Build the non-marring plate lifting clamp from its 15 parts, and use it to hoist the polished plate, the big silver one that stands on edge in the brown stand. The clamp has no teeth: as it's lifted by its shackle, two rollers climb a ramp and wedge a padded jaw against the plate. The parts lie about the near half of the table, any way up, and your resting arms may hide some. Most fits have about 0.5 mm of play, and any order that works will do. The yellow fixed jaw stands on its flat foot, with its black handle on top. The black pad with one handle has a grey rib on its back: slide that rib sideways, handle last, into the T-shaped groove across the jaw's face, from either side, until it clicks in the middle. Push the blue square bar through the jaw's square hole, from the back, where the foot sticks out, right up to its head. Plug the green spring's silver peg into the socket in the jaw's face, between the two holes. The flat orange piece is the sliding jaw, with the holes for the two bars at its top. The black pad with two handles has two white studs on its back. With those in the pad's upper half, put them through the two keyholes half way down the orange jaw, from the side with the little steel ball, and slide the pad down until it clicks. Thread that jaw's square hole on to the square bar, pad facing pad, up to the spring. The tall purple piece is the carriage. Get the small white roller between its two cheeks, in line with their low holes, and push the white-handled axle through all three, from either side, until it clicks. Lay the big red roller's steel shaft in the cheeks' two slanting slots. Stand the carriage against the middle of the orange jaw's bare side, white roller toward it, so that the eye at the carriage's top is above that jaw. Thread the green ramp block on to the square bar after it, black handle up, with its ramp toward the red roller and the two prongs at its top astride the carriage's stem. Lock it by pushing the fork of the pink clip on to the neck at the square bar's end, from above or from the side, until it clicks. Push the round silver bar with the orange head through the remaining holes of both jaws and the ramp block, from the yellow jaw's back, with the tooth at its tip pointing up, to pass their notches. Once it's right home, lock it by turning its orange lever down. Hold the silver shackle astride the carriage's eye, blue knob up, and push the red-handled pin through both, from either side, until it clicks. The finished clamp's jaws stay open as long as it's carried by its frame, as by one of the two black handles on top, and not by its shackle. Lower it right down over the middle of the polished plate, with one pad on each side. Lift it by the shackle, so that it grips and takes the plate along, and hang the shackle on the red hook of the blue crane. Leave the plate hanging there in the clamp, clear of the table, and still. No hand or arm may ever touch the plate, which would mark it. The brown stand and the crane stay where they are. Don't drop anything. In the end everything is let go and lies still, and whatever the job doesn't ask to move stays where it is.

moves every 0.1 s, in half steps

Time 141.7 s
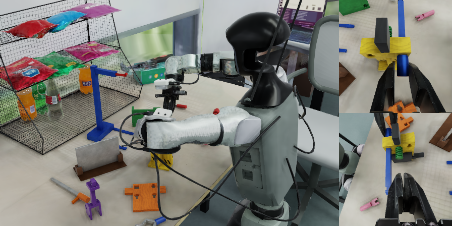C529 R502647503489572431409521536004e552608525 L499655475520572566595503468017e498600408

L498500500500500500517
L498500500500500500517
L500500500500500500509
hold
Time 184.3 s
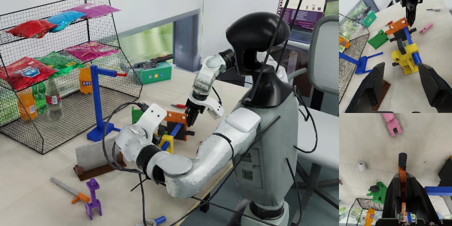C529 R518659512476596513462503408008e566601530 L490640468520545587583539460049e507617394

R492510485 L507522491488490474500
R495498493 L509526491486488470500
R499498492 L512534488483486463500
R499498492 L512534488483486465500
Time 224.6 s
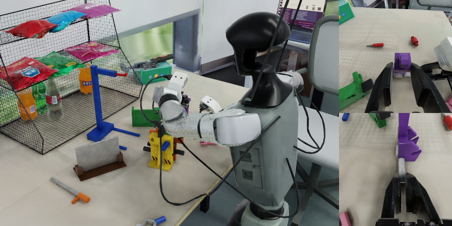C529 R528676534429560538550503587010e599625523 L516650537538552577589502455024e507623460

R500498500502500500514
R500498500500500500511
hold
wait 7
R515482492
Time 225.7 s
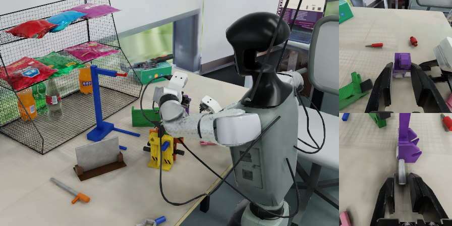C529 R528676534430560538550503587022e600624523 L516650537538552577589501455024e507623459

R529464482
R533458493504492511540
R527460508507482523540
R526466530512472528540 L495484493500504500490
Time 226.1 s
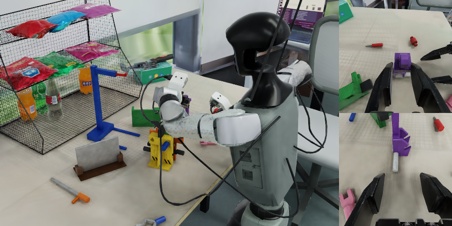C529 R536671534425557535545503589061e604615523 L516650537539552576589501454024e507623459

R524464542516468531526 L492468487502512500490
R533470553515468522514 L482470471502522500490
R543478561515470510500 L469472465508526501490
R544484559514476504500 L467476467508524503490
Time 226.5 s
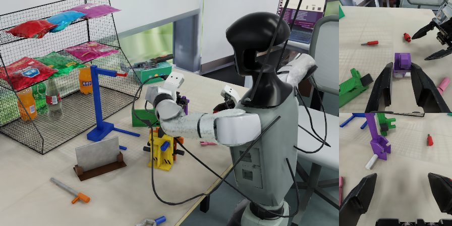C529 R542667542414546523526500597081e606610522 L514648531548553570583498444024e505621458

R550492560507488495500 L472482470508520503490
R552498556502496488500 L478486474507514505490
R550500556498502484500 L479488479507512505490
R541500549498504488500 L484490484506510503490
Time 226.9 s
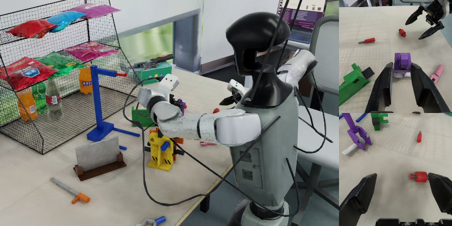C529 R549666550416551519521499598081e605607522 L510648526554553566578499437024e504621456

R533504535499504490500 L487488490506506503490
R528506530499504494500 L491488495506504503490
R524506530498506498500 L491490495506504503490
R522506532498506500500 L492492497506504503490
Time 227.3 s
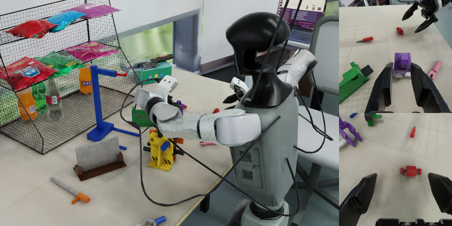C529 R553667554417553519522500598081e605607522 L509649525556553564576499435024e503621456

R518506527498506500500 L490492499506502503490
R519506525498506500500 L492492499
R517504525498506500500 L494490499
R517504525498506500500 L494490499506502503490
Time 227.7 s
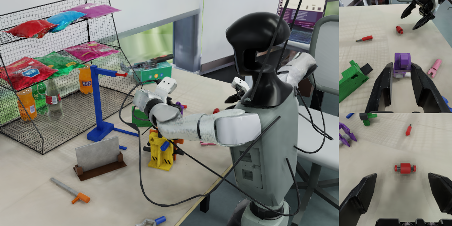C529 R555668557417553519523502597081e606609522 L509650524556552564575500434024e503622456

R515504522 L492490499
R513504518 L492490501
R510502514 L492490501
R509500509 L492490501
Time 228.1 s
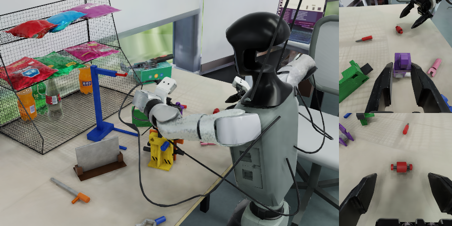C529 R555668558417553519524503597081e606611522 L509650524557552564575500434024e503622455

R507500509 L493490503
R507500509 L493490503
R507500507 L493490503
R507500507 L498490502
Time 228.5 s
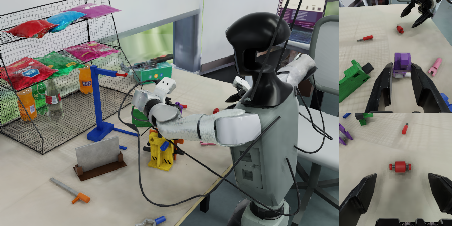C529 R556668559417553520525503597081e606611522 L508650523556552564575501434024e503622455

R505500505 L498492502
R504500503 L502492502
L502496502
hold
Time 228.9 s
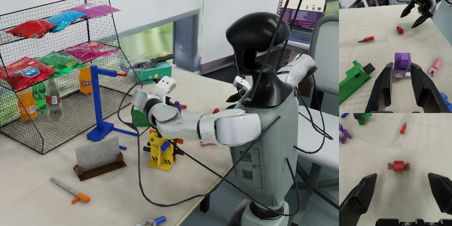C529 R556668559418553520525502597081e606611522 L508649524556552565575502434024e503621455

hold
hold
R486512502498500502486
R473522502497500504486
R478524501498500502492
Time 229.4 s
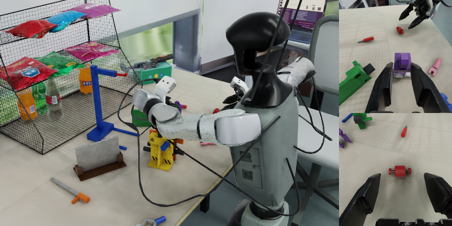C529 R553669560416550520526505597068e605614522 L508649524556552564575502434024e503621455

R486524502
R485522504
R481520505
R490514502
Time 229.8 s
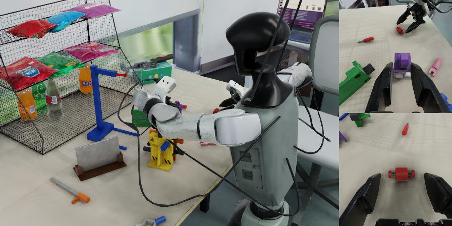C529 R550673560416551520526505596068e604618522 L508649524556552565575502434024e503621455

R491512503
R490512502
R487510504
R490512502
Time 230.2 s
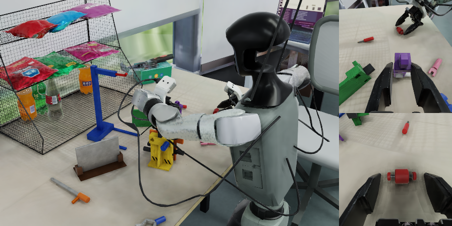C529 R548674561416551520526505596068e603620523 L508648524556552565575502434024e503621455

R488512502
R490508502
R494504501
hold
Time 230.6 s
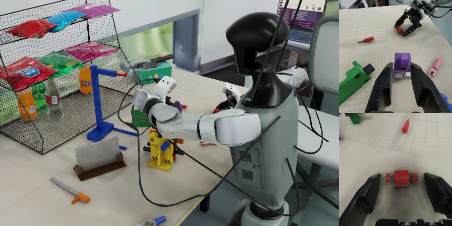C529 R547676561417551520526505596068e602621523 L508648524556552565575502434024e503621455

R496502499
R496500499
R496500499500498500460
R498500498500498500460
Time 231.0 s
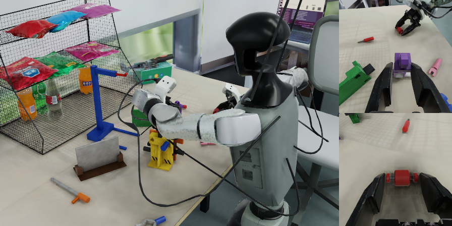C529 R547676561417552520526504597049e602621523 L508648524556552565575502434024e503621455

R498500500500500500460
R498500500500500500460
R498500500500500500460
R498500500500500500460
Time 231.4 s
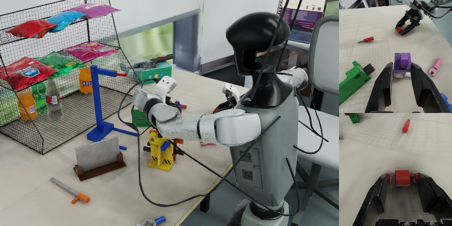C529 R547676561417552520526504597045e602621523 L508648524556552565575502434024e503621455

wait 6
R498478498500496500490
R498456498
R491464493500480500490
R477480491502466502490
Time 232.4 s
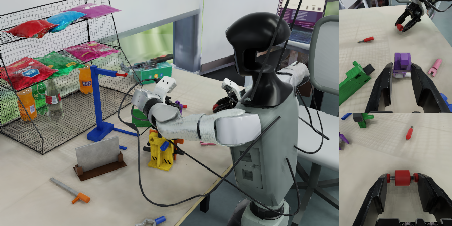C529 R545670560415551513518504598045e602618524 L508648524556552565575502434024e503621455

R474500484504456501490
R483506481505454497490
R483506475505454495490
R478500472505454495490
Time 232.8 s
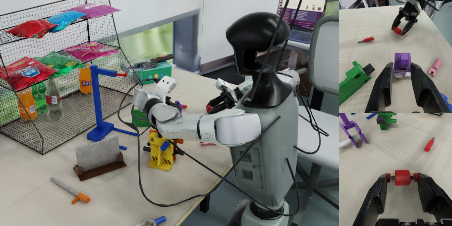C529 R539670556414550490490502599045e596624525 L508648524556552565575502434024e503621455

R475502464503454490490
R471500461503454490490
R466498455501452490490
R465494452501452490490
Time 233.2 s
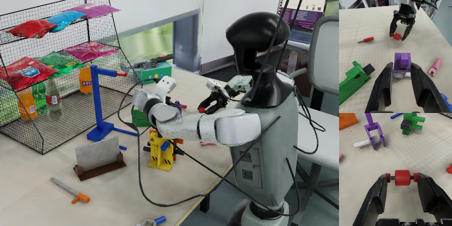C529 R532669549422553467461502592045e588625527 L508648524556552565575502434024e503621455

R461492448503452490490
R460490445503454490490
R475496462501470492490
R480492471503476492490
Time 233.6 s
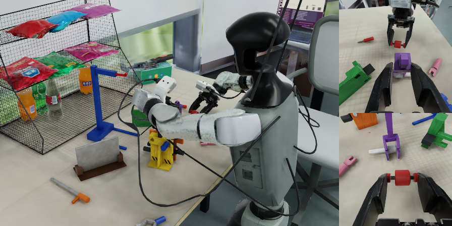C529 R526667542434557451441502581045e580625529 L508648524556552565575502434024e503621455

R478490470503478494490
R470486467503476496490
R476488470503480496490
R485492480502486498490
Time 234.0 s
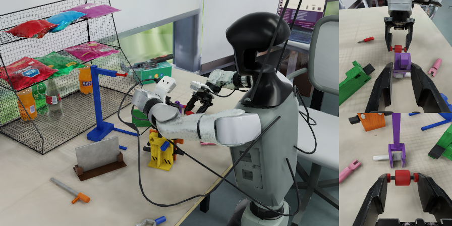C529 R522666537442560444432503573045e577624529 L508648524556552565575502434024e503621455

R488496484502490498490
R488500488
R484502485
R484502485
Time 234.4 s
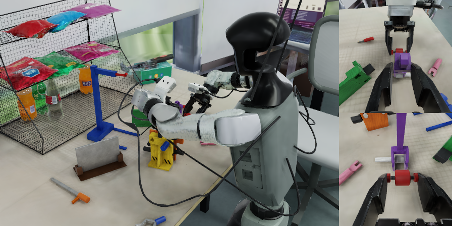C529 R520667535445561443430503571045e576624529 L508648524556552565575502434024e503621455

R484500485500496502490
R484500485
R487498490
R492496497
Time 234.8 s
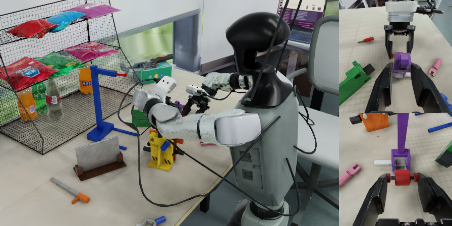C529 R519667533445561442429504571045e575625529 L508648524556552565575502434024e503621455

R492494497
R494494497
R494494499
R494492499
R496494499
R498496500
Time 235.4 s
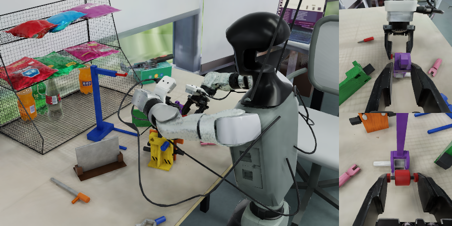C529 R518667533445560442429503570045e575625529 L508648524556552565575502434024e503621455

R498498498
hold
hold
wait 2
R500502500502500500490
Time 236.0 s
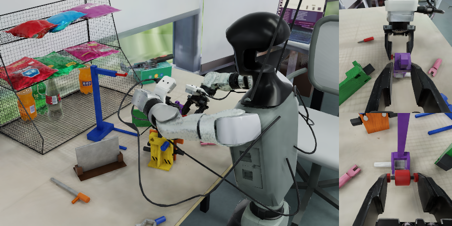C529 R518667533445560442429503570045e575624529 L508648524556552565575502434024e503621455

R498506498504500499490
R498506498
R500508498
R500510498
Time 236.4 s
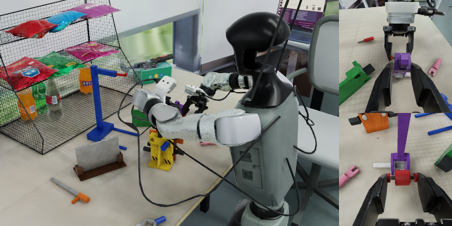C529 R517667532445561443429502570045e575624529 L508648524556552565575502434024e503621455

R499510496
R497510493
R497510491
R497510493
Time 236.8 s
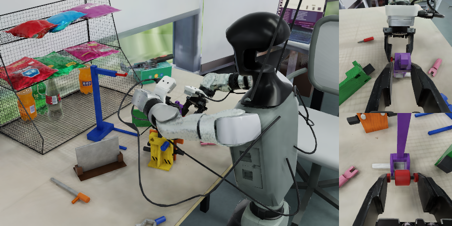C529 R517668532445561443429501570045e575625529 L508649524556552565575502434024e503621455

R497510493
R495512491
R495512491
R496514489
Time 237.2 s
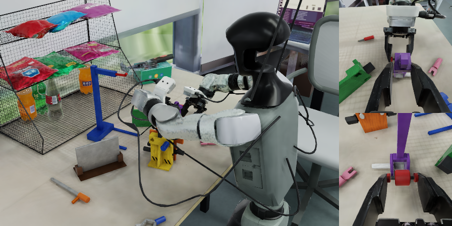C529 R516668532444561444429501571045e575625529 L508649523555552565575501434024e503621455

R496514489 L502496500
R494514489 L502496502
R496514487 L504496503
R496514487 L504496503
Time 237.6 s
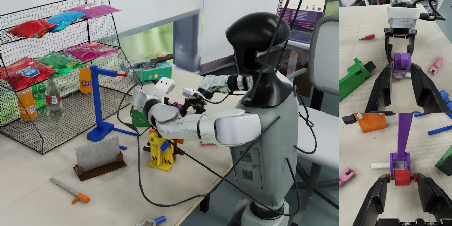C529 R515669531444561444430501571045e574625529 L507649523555553565576501435024e503621455

R498512488 L506494503
R497512493
R495510493 L495506495
R495510495 L494506497
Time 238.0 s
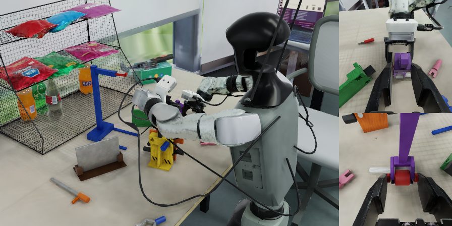C529 R515671529445561443429502570045e574626528 L508648524556551565575503433024e503621455

R497508495 L494504497
R498506498 L496506497
R498504498
R498504498
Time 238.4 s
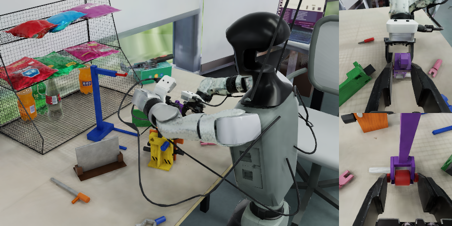C529 R514671529445561443429502570045e573626528 L508648524556551565575502434024e503621455

R498504498
hold
hold
hold
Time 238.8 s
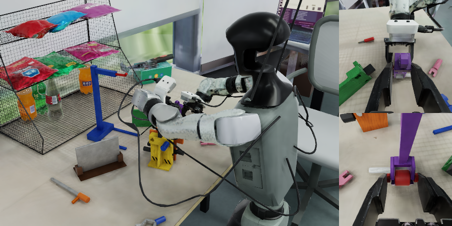C529 R514671529446561443429502570045e573627528 L508648524556552565575502434024e503621455

hold
R500500500500500500514
R500500500500500500514
R500500500500500500512
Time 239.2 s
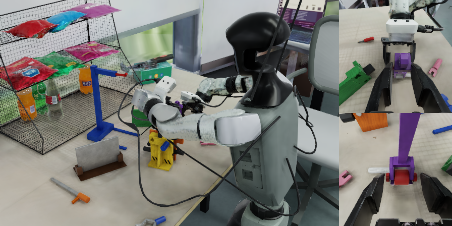C529 R514672529445562443429502570056e573627528 L508649524556552565575502434024e503621455

hold
hold
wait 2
R516482516
R532466531
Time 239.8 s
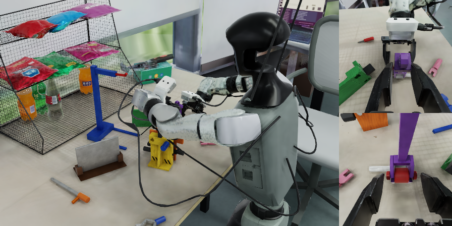C529 R516670530446562443429502570057e573626528 L508649524556552565575502434024e503621455

R526458542510496498500
R511458546523494495500
R494476544535490493508
R492492543542488490508
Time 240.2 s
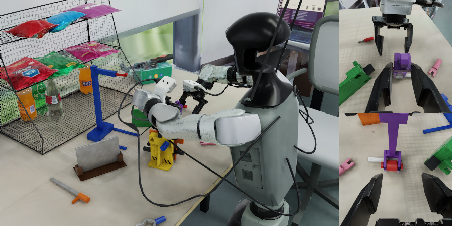C529 R516663538450571450425493566063e573620530 L508649524556552565575502434024e502621455

R488500541544486490505 L491482491498500502490
R488500541544482492500 L483468481497500504490
R486498538543480496500 L478458468497498506490
R486496536543478496500 L479458463497494504490
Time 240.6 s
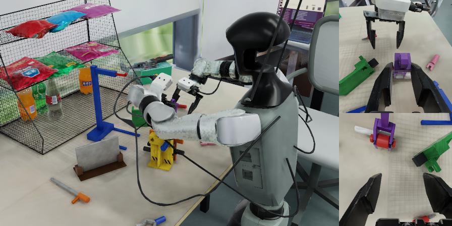C529 R513662544457583465418480553065e567617530 L504644519553555565576503435024e499619450

R487492534541478498500 L484464459499486496490
R485490532540476500500 L484472459500476488490
R486488528540474500500 L490482458502468484490
R486486524540472500500 L496488459504464484490
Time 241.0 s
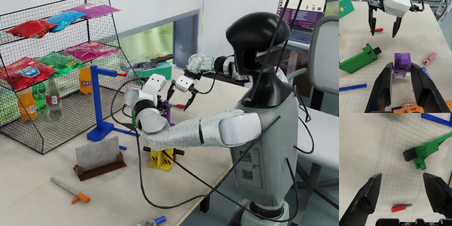C529 R509660549460589479411468533065e561615528 L499642511543555572586498449024e495620437

R485484518538472502500 L507492455507464491490
R485486516536470501500 L511490451508466499490
R484484512536468501500 L510490449507474505490
R484482512536468503500 L513492451507486505490
